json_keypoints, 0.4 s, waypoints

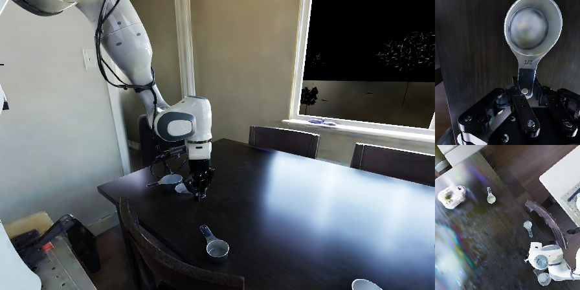R 517 49 60, -2 0 -100, 100 4 -2, 26. Camera 69 -423 478, 71 62 -33, 65 -76 -1
{"arm": {"points": [519.5, 49.5, 179.6, 493.9, 48.3, 60.2, 539.8, 50.0, 59.1]}}

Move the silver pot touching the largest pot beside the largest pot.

{"arm": {"points": [522.2, 53.5, 168.7, 511.9, 52.9, 48.7, 532.1, 52.9, 48.6]}}
